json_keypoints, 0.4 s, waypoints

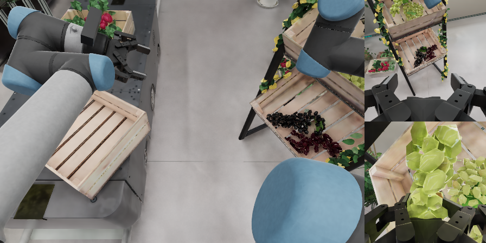R 713 -529 534, 56 -77 -32, -72 -26 -64, 47. L 598 96 437, 4 -91 -42, -98 4 -17, 85. Camera 148 -9 800, 57 0 -82, 0 -100 0
{"right": {"points": [646.7, -437.1, 572.3, 737.6, -520.9, 556.1, 689.2, -538.1, 512.8]}, "left": {"points": [593.3, 205.3, 487.5, 546.1, 98.6, 428.3, 649.1, 94.3, 446.3]}}

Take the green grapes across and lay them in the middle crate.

{"right": {"points": [662.9, -452.9, 554.3, 752.2, -528.5, 523.5, 729.2, -542.1, 506.5]}, "left": {"points": [593.3, 205.4, 487.8, 546.1, 98.7, 428.6, 649.0, 94.4, 446.6]}}
